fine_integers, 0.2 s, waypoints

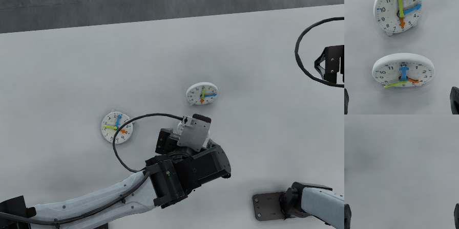R 277 -345 302, 47 0 -88, 1 -100 0, 98. L 191 -38 111, 62 -24 -75, -38 -93 -2, 97. Camera 55 20 802, 28 -3 -96, -10 -100 0
27687,-34519,30250,30461,142,7627,9817,19096,-3846,11109,27761,-5586,10637,9711

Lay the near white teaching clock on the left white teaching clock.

27691,-34517,30263,30459,142,7636,9820,19591,-4102,10879,27737,-5586,10651,9818
